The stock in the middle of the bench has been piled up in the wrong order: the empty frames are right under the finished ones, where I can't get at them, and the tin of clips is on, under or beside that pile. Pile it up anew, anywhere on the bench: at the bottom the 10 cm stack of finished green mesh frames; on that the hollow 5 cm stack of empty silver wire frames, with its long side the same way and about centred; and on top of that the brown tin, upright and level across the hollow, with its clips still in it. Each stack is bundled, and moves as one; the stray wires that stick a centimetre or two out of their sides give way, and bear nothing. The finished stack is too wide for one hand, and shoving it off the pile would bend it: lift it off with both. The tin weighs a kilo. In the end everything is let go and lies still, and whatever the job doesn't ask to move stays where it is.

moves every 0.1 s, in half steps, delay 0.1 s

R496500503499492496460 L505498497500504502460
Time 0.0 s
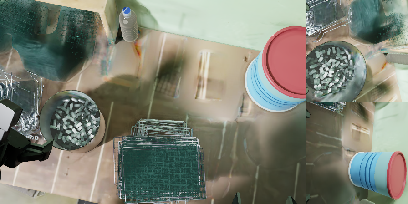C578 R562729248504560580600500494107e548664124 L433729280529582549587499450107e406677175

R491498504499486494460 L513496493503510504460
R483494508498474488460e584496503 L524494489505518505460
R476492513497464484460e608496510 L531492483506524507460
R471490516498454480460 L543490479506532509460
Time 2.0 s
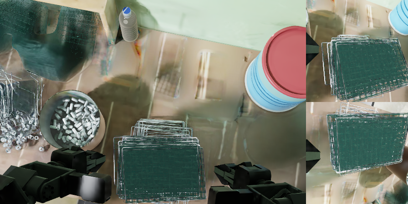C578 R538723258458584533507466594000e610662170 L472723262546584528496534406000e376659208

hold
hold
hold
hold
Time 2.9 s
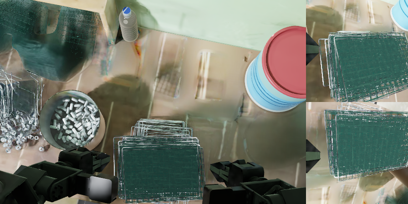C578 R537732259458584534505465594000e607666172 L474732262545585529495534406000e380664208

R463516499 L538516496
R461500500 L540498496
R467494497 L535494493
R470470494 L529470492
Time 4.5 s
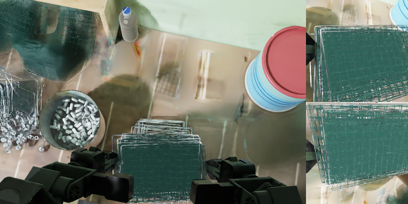C578 R533728260462586533506466594000e603671175 L479728263541586530496534406000e386672212

R467484527502494508500 L530484526500506492500
R470484561502496508500 L534482566503506493500
R471486586502496508500 L538482592502508491500
R470482610504494507500 L539478619504508491500
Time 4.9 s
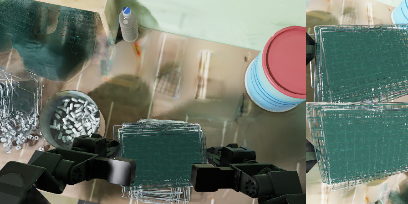C578 R534728270463587533508467594000e601674181 L480729272541587528496533406000e388674217

R468482621504494507500 L539478629503508493500
R467488627504496507500 L542484632504510491500
R466494623502494508500 L541490630504510491500
R463518606502492508500 L539516610503508493500
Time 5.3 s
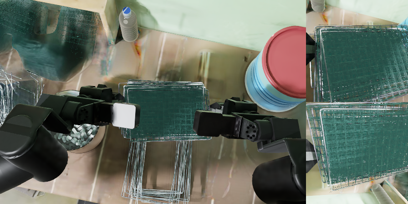C578 R536729295464586535511467594000e593679199 L481729299542586528494533406000e396677230

R463538596504492507500 L542534593502508491500
R460550565500492508500 L543548559498508492500
R459544547502492508500 L541546539501506494500
R458534525501492506500 L542536514500506492500
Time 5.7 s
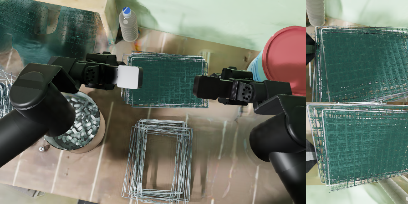C578 R537738312463586535511467594000e586679213 L482738318542586528494534406000e404679239

R455524507501492506500 L542526497500508492500
R453514502504492507500 L543516489500508492500
R451510500502492508500 L544510487500508492500
R465500499502492508500 L531500490500508492500
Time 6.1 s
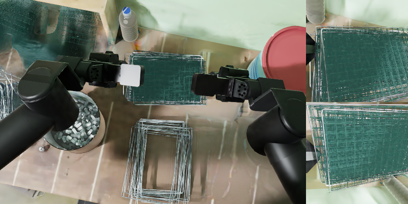C578 R537747316464587535511467594000e582679217 L482747321542586529494534406000e408680241

R477492499504490507500 L517494492500508492500
R494490499504492507500 L503490495500508492500
R508492500503496505500 L490494500501504494500
R517494503 L482496502
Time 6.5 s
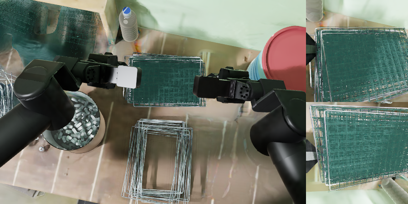C578 R537748315461585534509466594000e582679217 L482748321545585527492534406000e407680240

R525498501 L474500503
R518500500 L484500503
R508500500 L494500501
hold
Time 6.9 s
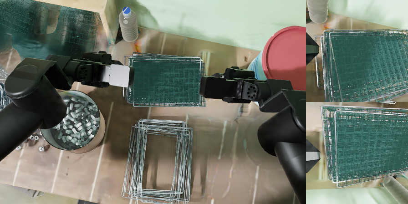C578 R540748315460585535508466594000e584678216 L479747321546585527492534406000e404679240

hold
R503492485496498503540 L491484494498498498540
R502484469495498505540 L479468488494496499540
R498474439489498508540 L461440481488490502539
R493468416486496511529 L450416474484486501519
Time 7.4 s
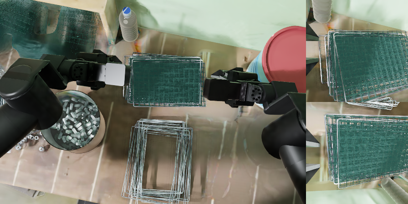C578 R540745311457585532509469595035e587678213 L476743319545586524494530405035e401677238

R479468398483494516517 L433404465482482502507
R466470385477494519508 L418406458478478503500
R443492404474494522500 L409436454478480503500
R428512427474494522500 L402464451478480503500
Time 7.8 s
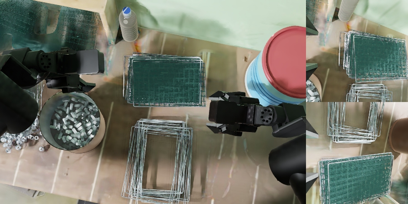C578 R535739291446582518508484598057e592679202 L461725311541590516507514401047e390670235

R428524456479494517500 L413494453480482502500
R438532476484496511500 L427508462486488503500
R455526489489498508500 L449516470490492502500
R467516497493498506500 L465512481492494502500
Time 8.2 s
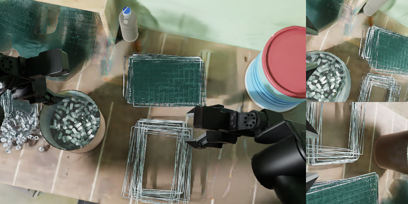C578 R522743283437577505506498600057e587682201 L445724302538592509518502402047e382664227

R484508499 L483506489
R492502500 L491502498
hold
hold
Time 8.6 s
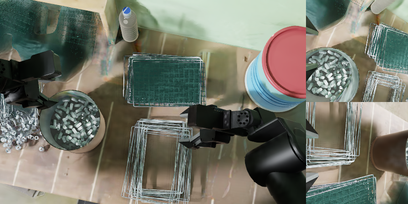C578 R519745283436577503506500600057e584683203 L441725300537592507520500402047e381663225

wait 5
R482508500
R464518501
R450532504
R448544505502500498500
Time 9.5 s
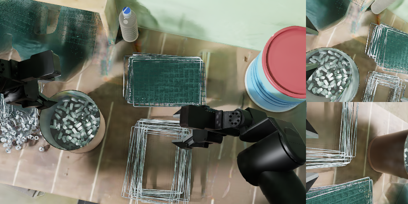C578 R514747283435576503505501600057e581684204 L441725300537592507520500402047e381663225

R451550502
R461554500
R474546501
R480534502
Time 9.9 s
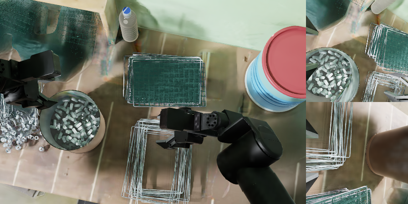C578 R505756283436577503505500600057e574687207 L441725300537592507520500402047e381663225

R491518504
R498506502
hold
hold
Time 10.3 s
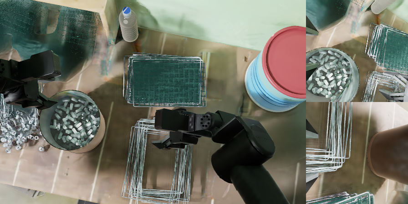C578 R502761283436577503505500600057e571687209 L441725300537592507520500402047e381663225

hold
R502500502500500500460
R500500502500500500460
R500500500500500500460
R500500500500500500473
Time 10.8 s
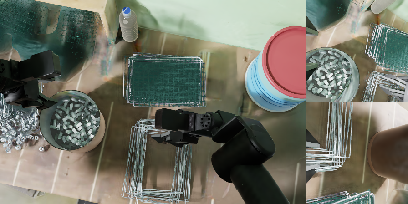C578 R503761284436577503505500600027e571687209 L441725300537592507520500402047e381663225

R500500498500500500486
R500500498500500500486
R500500498500500500485
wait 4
R500482500494500501490
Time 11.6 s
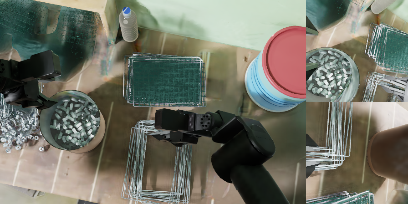C578 R503760284436577503505500600015e571687209 L441725300537592507520500402047e381663225

R502464500488502500490
R502424510492516502490
R500390518500530502490
R503372524503540504490
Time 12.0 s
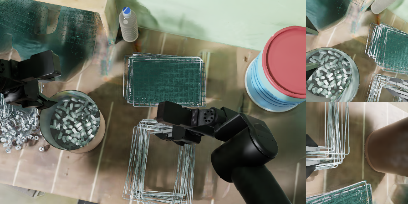C578 R504755283438578502511507599015e573687208 L441725300537592507520500402047e381663225

R515372532503546504490
R525402542505550503490e491506486
R526436546505554505490e475510489
R532466544501554504490
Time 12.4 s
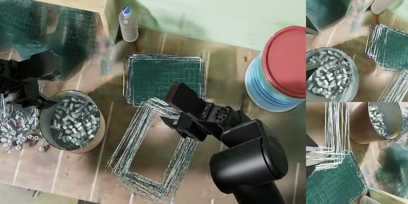C578 R510731291443578527549505587015e571689202 L441725300537592507520500402047e381663225

R531472549501552504490
R536480554503552504490
R536486556503548504490
R530494545501542504490e451504510
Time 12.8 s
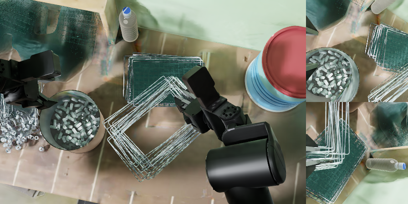C578 R517728300456578545576505565015e562692200 L441725300537592507520500402047e381663225

R524496538501536504490
R521496530500534502490
R516494529500534502490
R512496526501534504490
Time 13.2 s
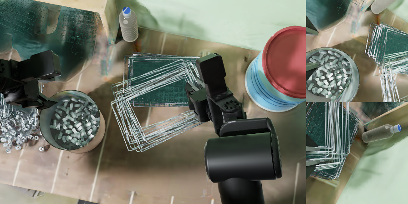C578 R524728308472577557591504540015e552692202 L441725300537592507520500402047e381663225

R521492530502534502490
R523488534502534502490
R521488534502534502490
R519488535504532501490
